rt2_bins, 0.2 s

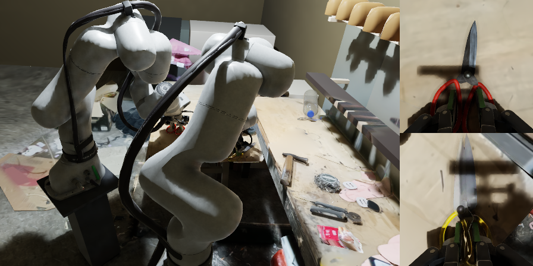R 541 -16 15, 24 0 -97, -4 -100 -1, 13. L 487 321 15, 41 33 -85, 65 -76 2, 27. Camera -321 -675 840, 58 60 -56, 72 -70 0

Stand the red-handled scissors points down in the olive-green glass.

0 128 128 128 128 128 128 231 130 130 128 128 126 128 175
